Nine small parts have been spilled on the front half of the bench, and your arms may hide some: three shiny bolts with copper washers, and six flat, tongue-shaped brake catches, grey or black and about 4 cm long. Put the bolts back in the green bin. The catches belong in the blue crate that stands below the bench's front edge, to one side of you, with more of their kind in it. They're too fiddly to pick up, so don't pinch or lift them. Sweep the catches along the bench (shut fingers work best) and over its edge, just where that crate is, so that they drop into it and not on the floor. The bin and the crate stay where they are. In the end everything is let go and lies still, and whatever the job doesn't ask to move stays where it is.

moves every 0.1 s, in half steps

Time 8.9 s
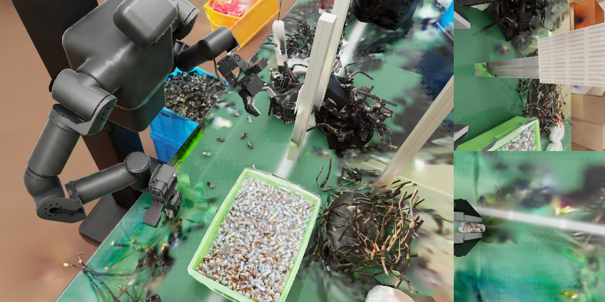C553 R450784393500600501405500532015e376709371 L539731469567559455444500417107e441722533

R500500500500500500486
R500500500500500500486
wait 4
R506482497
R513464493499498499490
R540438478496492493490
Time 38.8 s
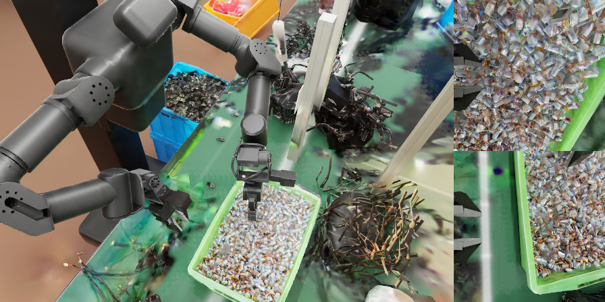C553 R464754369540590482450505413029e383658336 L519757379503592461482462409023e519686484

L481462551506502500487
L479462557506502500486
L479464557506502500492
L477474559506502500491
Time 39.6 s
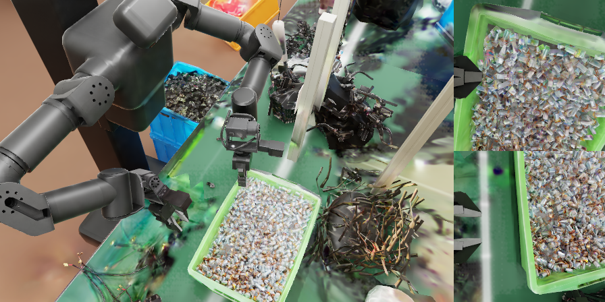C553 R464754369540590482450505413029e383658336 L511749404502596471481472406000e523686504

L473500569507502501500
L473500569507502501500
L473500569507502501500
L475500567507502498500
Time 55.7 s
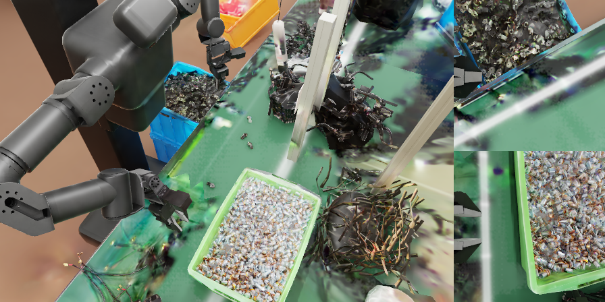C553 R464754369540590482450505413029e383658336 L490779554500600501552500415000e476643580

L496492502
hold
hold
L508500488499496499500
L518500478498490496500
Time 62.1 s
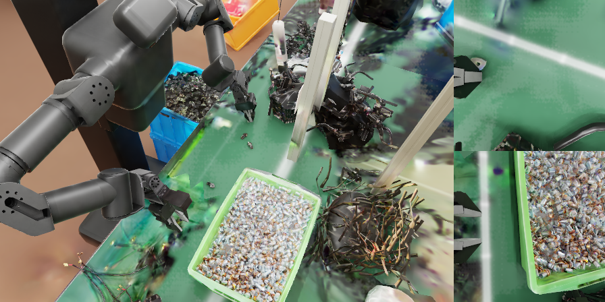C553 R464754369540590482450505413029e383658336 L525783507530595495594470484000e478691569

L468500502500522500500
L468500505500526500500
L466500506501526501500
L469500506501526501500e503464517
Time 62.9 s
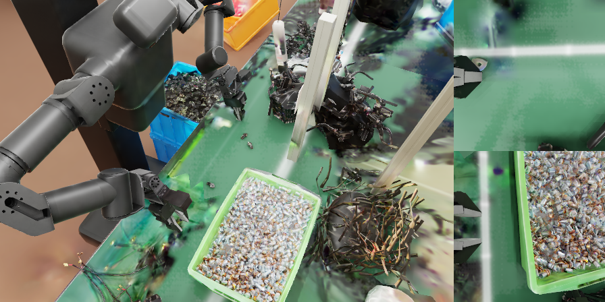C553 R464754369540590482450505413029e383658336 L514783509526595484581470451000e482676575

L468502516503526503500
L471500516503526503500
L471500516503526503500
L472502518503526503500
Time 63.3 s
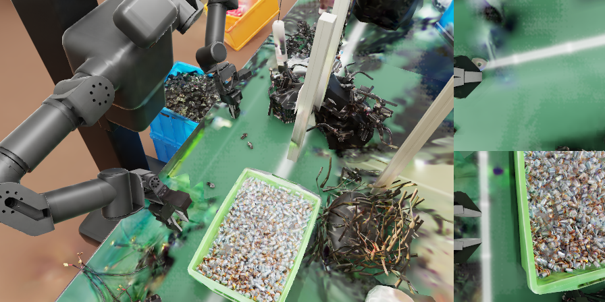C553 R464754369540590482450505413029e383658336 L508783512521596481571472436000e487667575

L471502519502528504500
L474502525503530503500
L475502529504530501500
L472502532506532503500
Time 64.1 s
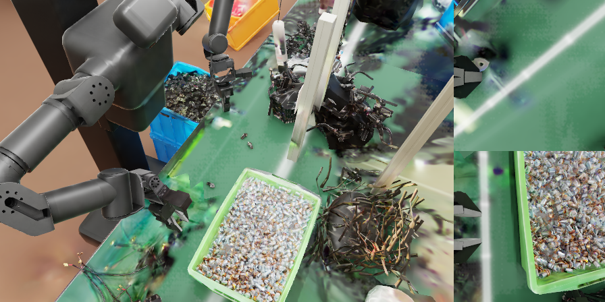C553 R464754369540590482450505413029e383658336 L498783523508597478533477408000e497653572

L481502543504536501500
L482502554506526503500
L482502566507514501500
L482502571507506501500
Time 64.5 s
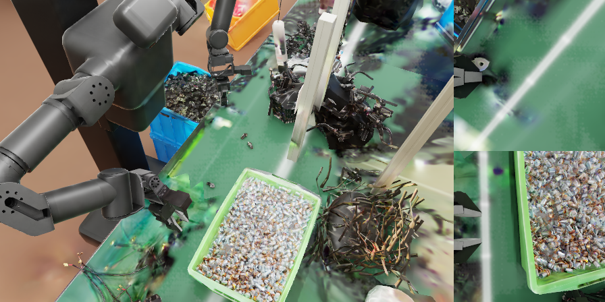C553 R464754369540590482450505413029e383658336 L495783531504598480518479404000e500648569

L481502575509502503500
L483502575509500503500
L483500570509500503500
L490500548507500501500
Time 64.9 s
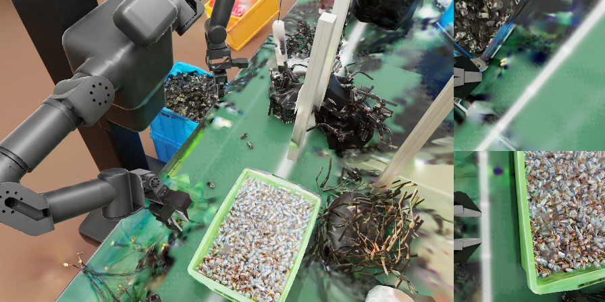C553 R464754369540590482450505413029e383658336 L491783546503599485518485403000e502645568

L491496538
L491494536503500500500
L491494538
L495494528504500501500
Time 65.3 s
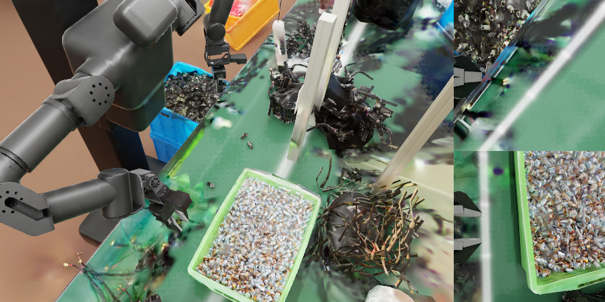C553 R464754369540590482450505413029e383658336 L490782552503599486518486403000e503644567

L498496517
L497484511
L495468514
L497476509
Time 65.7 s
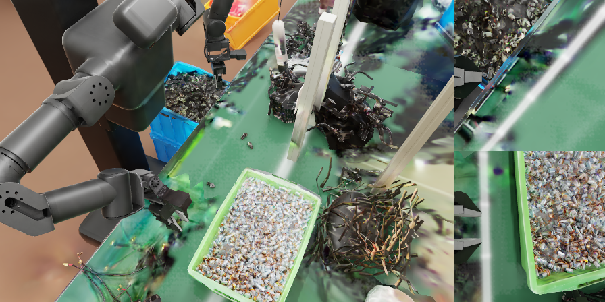C553 R464754369540590482450505413029e383658336 L490778555502599488518488402000e504641565

L497492503
hold
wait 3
L507500487500496500500
L512498476500490500500
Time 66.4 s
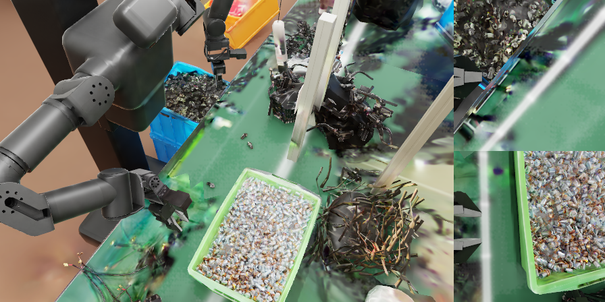C553 R464754369540590482450505413029e383658336 L490778554502599489520488403000e504640565

L524500454499484499500
L530502440499480499500
L534502430499478499500
L534502430499478499500
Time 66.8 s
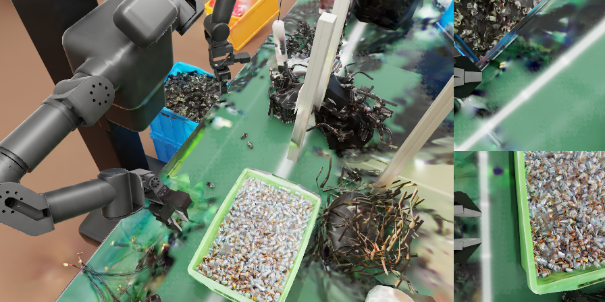C553 R464754369540590482450505413029e383658336 L495778545504599490533489406000e503640565

L536502430499478499500
L536502430499478499500
L536500430497478497500
L535500431497478497500
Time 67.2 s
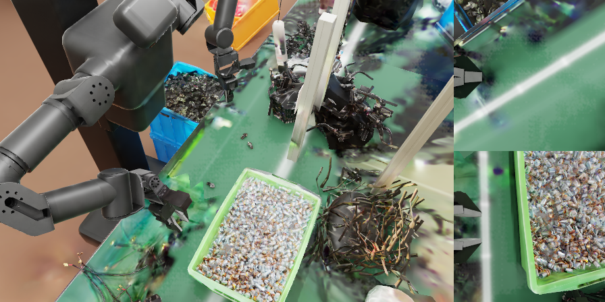C553 R464754369540590482450505413029e383658336 L502779531506599491550489414000e500646569

L535500431497478497500
L535500428496478499500
L535502428496478499500
L536502430497478497500
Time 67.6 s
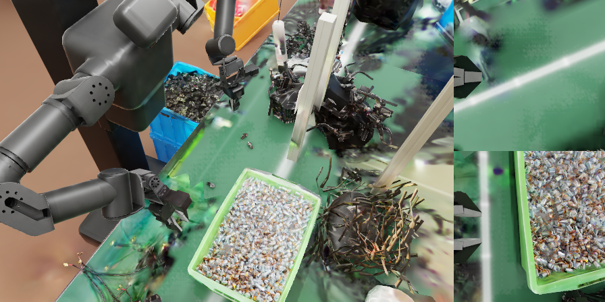C553 R464754369540590482450505413029e383658336 L508779518508599492562489423000e493659573

L537500433497476497500
L538500434497476497500
L539500433497476497500
L539502433497476497500
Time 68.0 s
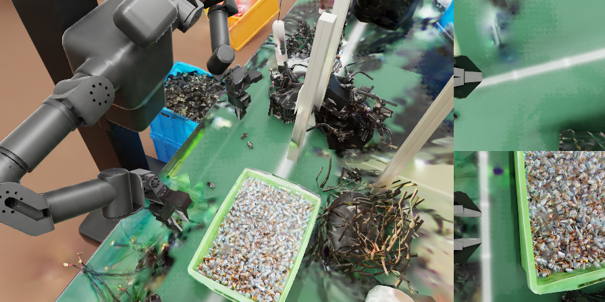C553 R464754369540590482450505413029e383658336 L515779505510599493574488434000e483680573

L537502433497476497500
L535502434497476497500
L534502433496478499500
L532502440496480499500
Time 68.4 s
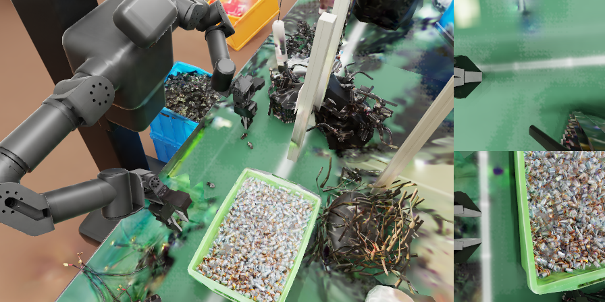C553 R464754369540590482450505413029e383658336 L521780492512599494584486447000e479697564

L522502460499486499500
L516502468499488499500
L516502468499490499500
L516502471499490499500
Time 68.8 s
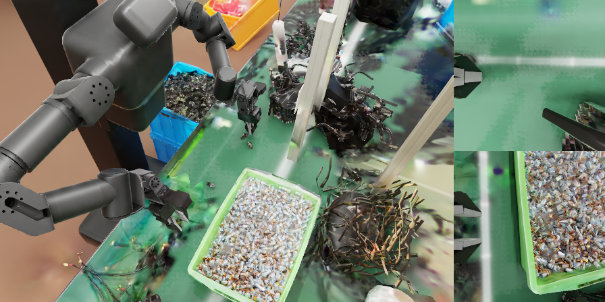C553 R464754369540590482450505413029e383658336 L525780485514599493588485455000e480705557

L514502477500492500500
L509502481500494500500
L507502490
L504502493500496500500
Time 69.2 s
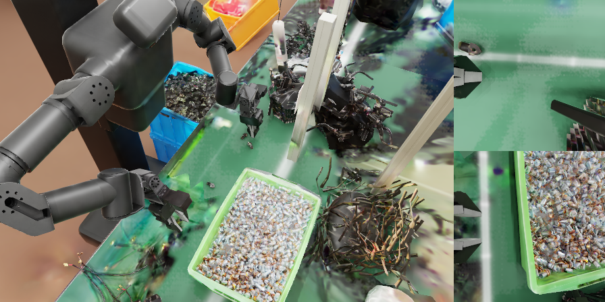C553 R464754369540590482450505413029e383658336 L527780482514599494590484458000e481708553

L504502493
L505502489500496500500e517502488
L505502489e520500488
L508500488500496500500
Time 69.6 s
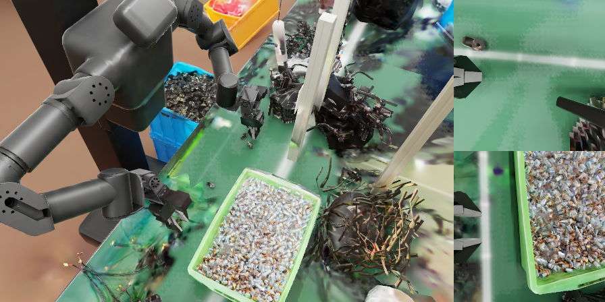C553 R464754369540590482450505413029e383658336 L528780480515599494590484460000e483708551

L504502493
L501502496
hold
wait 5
L497510503
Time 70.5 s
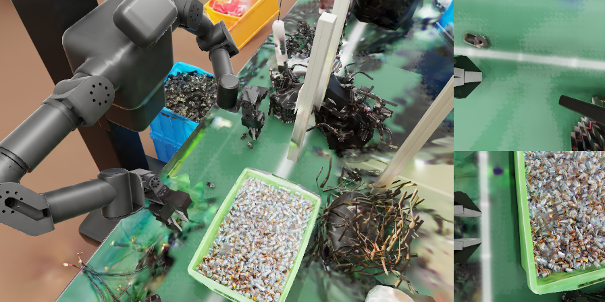C553 R464754369540590482450505413029e383658336 L528781479515599494591484462000e483709550

L496518504
L480522509
L472518512501500501500
L459510517
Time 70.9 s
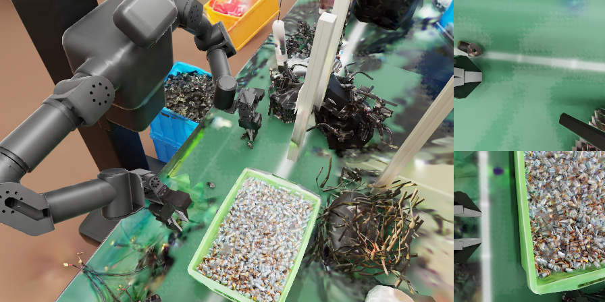C553 R464754369540590482450505413029e383658336 L525784481514599495591485462000e481709551

L455502518
L450500518500508500500
L451500517500518500500
L451500517501530501500
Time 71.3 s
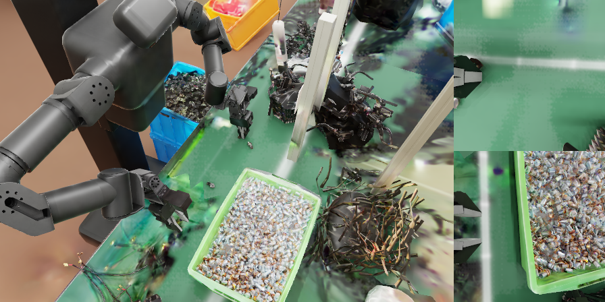C553 R464754369540590482450505413029e383658336 L516784485514599494587484454000e478706557

L450500518501536501500
L451502522500538503500
L451502525500538503500
L455500529501536501500
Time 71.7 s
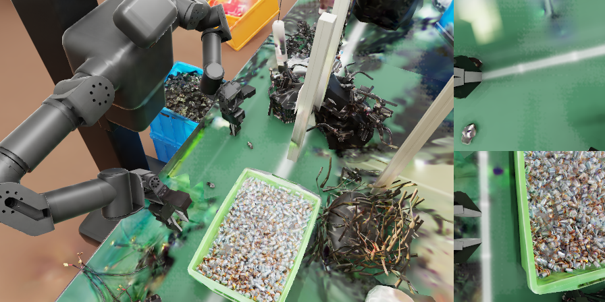C553 R464754369540590482450505413029e383658336 L507784489512599490572485432000e479696565

L454500531503536503500
L458500535503538503500
L461500538503538503500
L463500542503538503500
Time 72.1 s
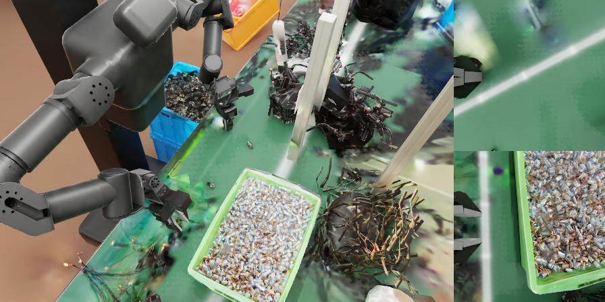C553 R464754369540590482450505413029e383658336 L500784496508599489551487415000e483685571

L464500543503538503500
L469500547503538503500
L471500547503536503500
L476500552504536501500
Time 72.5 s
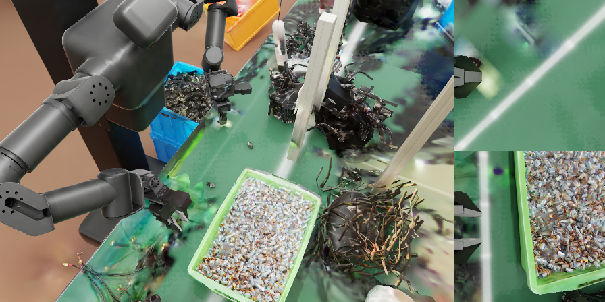C553 R464754369540590482450505413029e383658336 L494784504504599489526488404000e487673574

L480500553504538501500
L483500556504538501500
L489502555503536500500
L492502561504526501500
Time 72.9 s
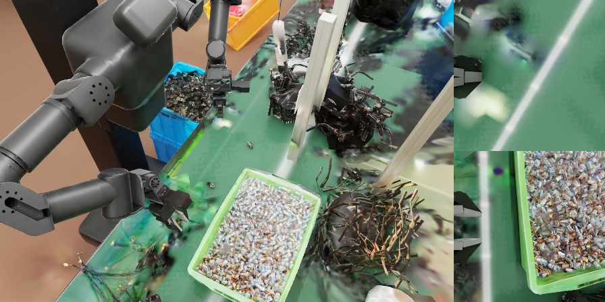C553 R464754369540590482450505413029e383658336 L491784515501599490501490401000e490663575

L495502567506516500500
L498500572506508500500
L496500576
L498500578
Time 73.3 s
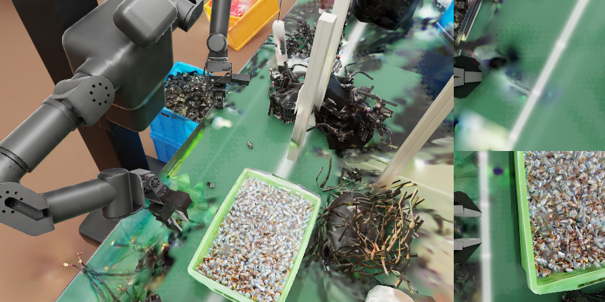C553 R464754369540590482450505413029e383658336 L491784526501600491495492400000e492655574

L495502578507500501500
L495502578507500501500
L498500575
L498500581506500500500
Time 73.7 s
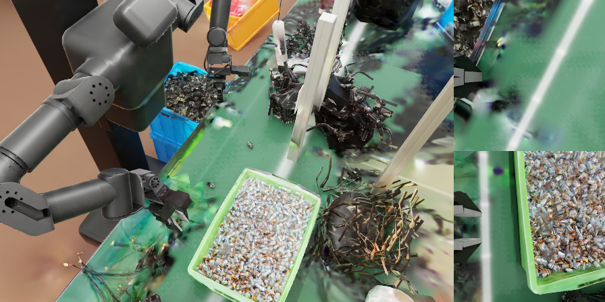C553 R464754369540590482450505413029e383658336 L491784543501600494496494400000e494648573

L498500572507500501500
L495500545
L498496537
L497492535
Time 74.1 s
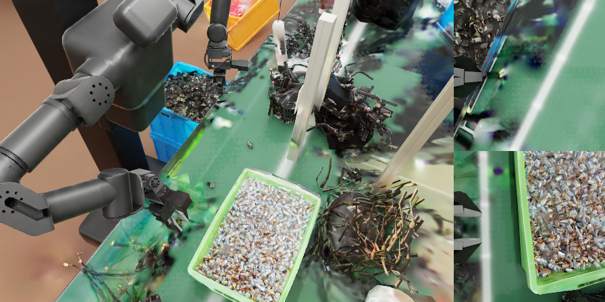C553 R464754369540590482450505413029e383658336 L491784552501600496495496400000e495645573

L500492538503500500500
L496494530
L498496517e510494493
L499482513e515480487
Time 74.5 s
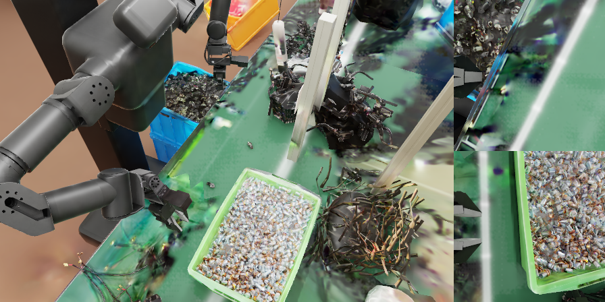C553 R464754369540590482450505413029e383658336 L491783557501600497495497400000e496643572

L499468513
L496476507
L494492503
L496498499
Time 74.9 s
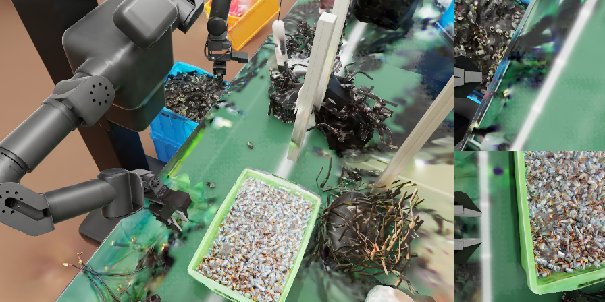C553 R464754369540590482450505413029e383658336 L491779559501600497495497400000e497639570

hold
hold
L497500497
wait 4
L507500487500494500500
L514500474501488499500
L527502451500480497500
L534502436497474497500
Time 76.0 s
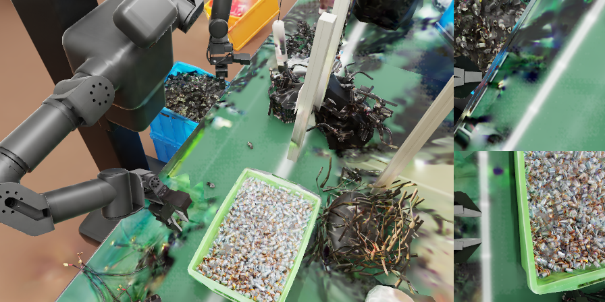C553 R464754369540590482450505413029e383658336 L493779554501600499505499400000e497639570

L538500428496474496500
L539500430498474496500
L539502430497474497500
L539500430496474496500
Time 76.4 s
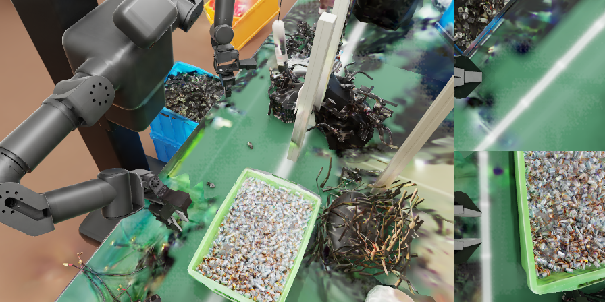C553 R464754369540590482450505413029e383658336 L500779539503600498527497404000e495645572

L541500431497474494500
L539500430496474496500
L538500428496472496500
L538500431496472496500
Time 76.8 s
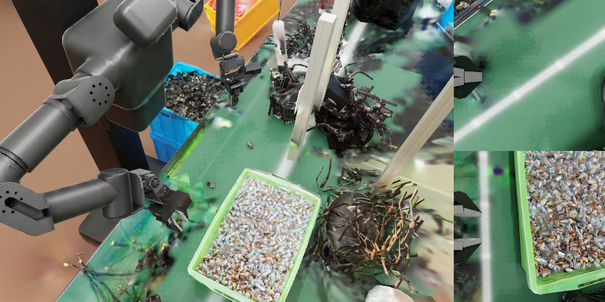C553 R464754369540590482450505413029e383658336 L507780526505600498545496411000e493654574

L536500430496474496500
L541500431496474496500
L538500428494472497500
L538500431496472496500
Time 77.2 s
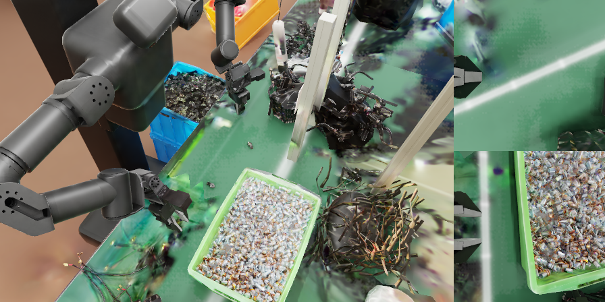C553 R464754369540590482450505413029e383658336 L514780513507600497562493422000e490668573

L539500433496472496500
L539500433496472496500
L541500434496472496500
L539500433494472497500
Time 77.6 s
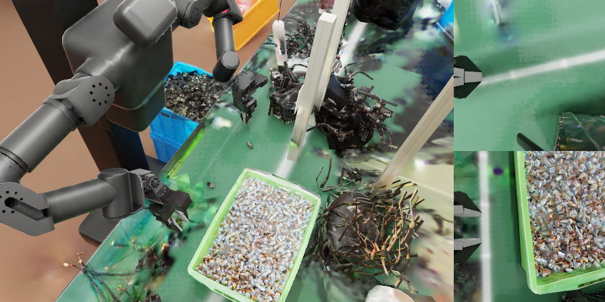C553 R464754369540590482450505413029e383658336 L521780500510599497576490436000e488686568

L541500434494472497500
L538500434497472497500
L537502435497472497500
L534502436494476497500
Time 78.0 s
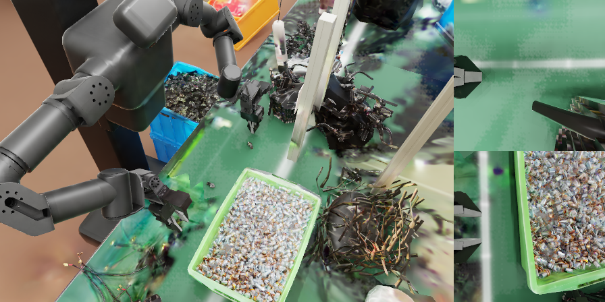C553 R464754369540590482450505413029e383658336 L528780487512599496587488453000e488700557

L524500460497484497500
L519500468499488499500
L518502470499486499500
L518500470499488499500
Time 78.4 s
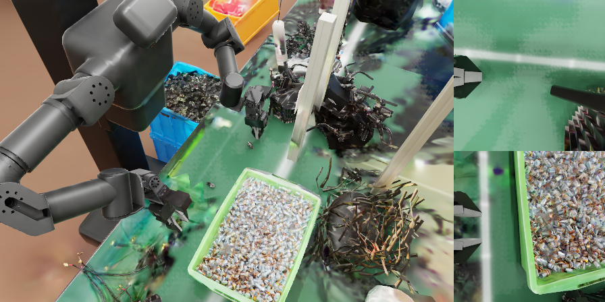C553 R464754369540590482450505413029e383658336 L531780481513599496591486461000e489706550

L514500477499490499500
L514500483499492499500
L510502484500494500500
L510500487500494500500
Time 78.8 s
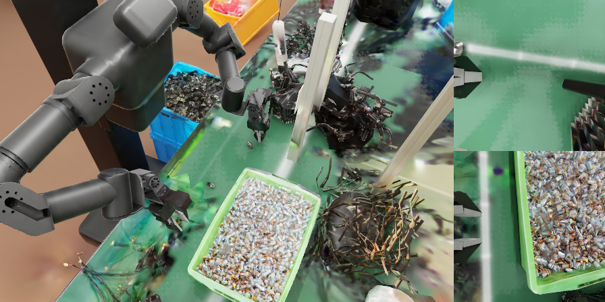C553 R464754369540590482450505413029e383658336 L533780476514599495593486467000e490709545

L508500488500494500500
L508500491500494500500
L507502490e517498488
L507500490499496499500e518494490
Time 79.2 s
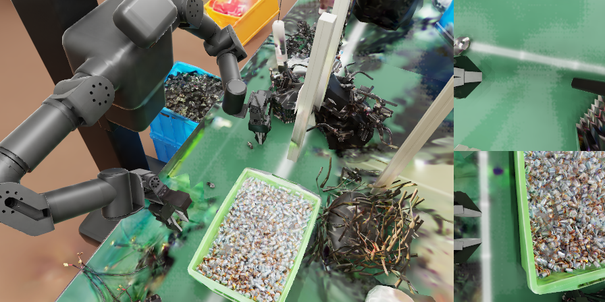C553 R464754369540590482450505413029e383658336 L534781474513599495594486470000e491710542

L507498496
hold
hold
hold
L489508506501500499500
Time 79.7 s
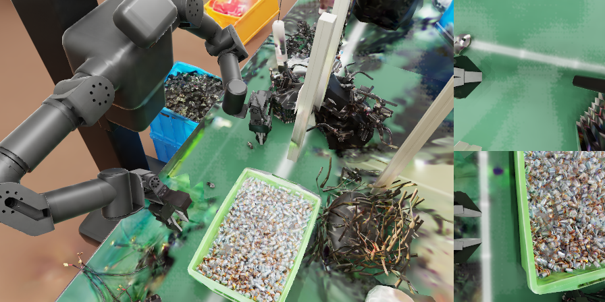C553 R464754369540590482450505413029e383658336 L535781474515599495594485471000e492709542

L476514510
L470518505
L476518499
L477510492
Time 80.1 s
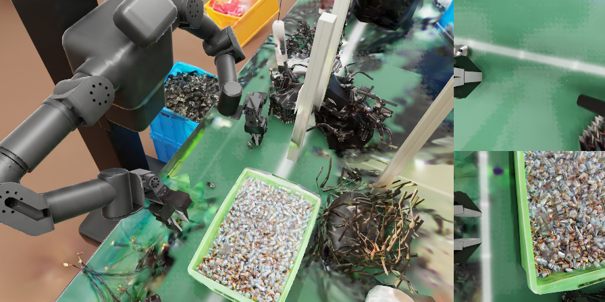C553 R464754369540590482450505413029e383658336 L530783474515599496594484471000e490710543

L476506491
L476502488
L476502488
L476500491
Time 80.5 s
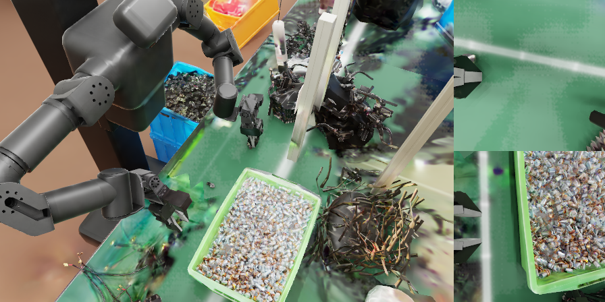C553 R464754369540590482450505413029e383658336 L526784472515599496594484471000e489712541

L477500492
L483502495
L484502496
L486500498
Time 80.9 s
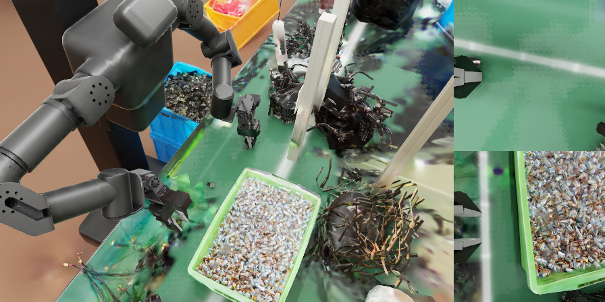C553 R464754369540590482450505413029e383658336 L524784472515599496594484471000e488712541

L483500498
L487502499
L487502499
L487500502
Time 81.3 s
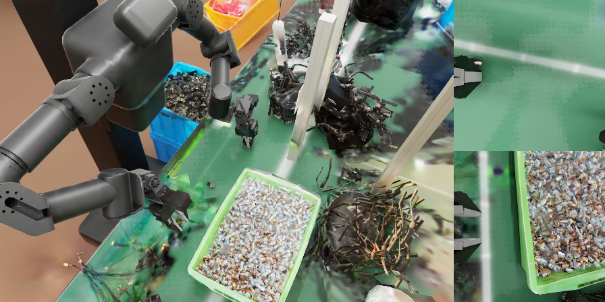C553 R464754369540590482450505413029e383658336 L521784472515599496594484471000e488712541

L486500500
L490502502
L496502502
hold
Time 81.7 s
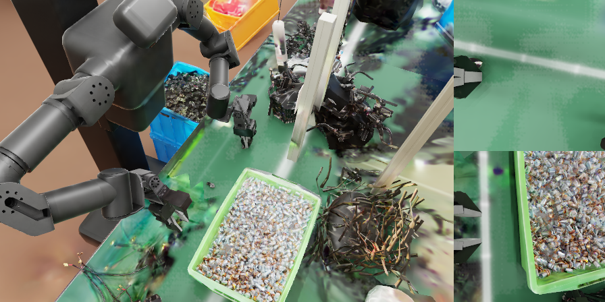C553 R464754369540590482450505413029e383658336 L520784472515599496594485471000e487713541

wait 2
L501500499
L506500497
L506500494
L503500491
L489500495503502500500
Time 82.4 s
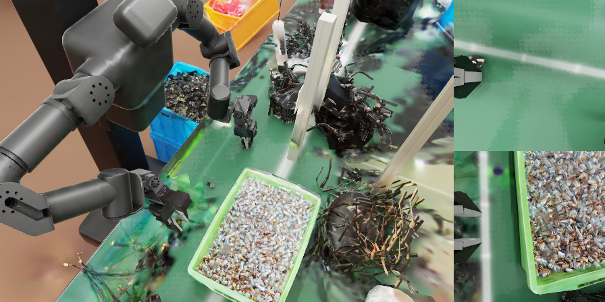C553 R464754369540590482450505413029e383658336 L520784471515599496594485471000e487713541

L477500501503506500500
L466500504500518500500
L461500509500526500500
L458502512501532501500
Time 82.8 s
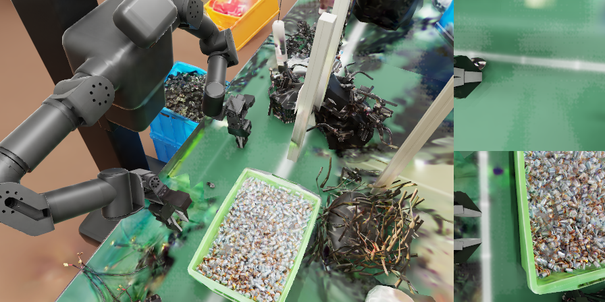C553 R464754369540590482450505413029e383658336 L514784472515599494589484458000e487711545

L462502511501536501500
L464500515500538500500
L464500518501538501500
L465502522503536503500
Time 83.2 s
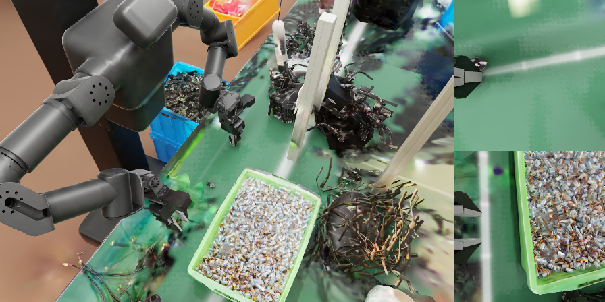C553 R464754369540590482450505413029e383658336 L507784474512599491574485435000e487704553

L469502521501536501500
L471500525501538501500
L471500528501538501500
L477500527501536501500e499462533
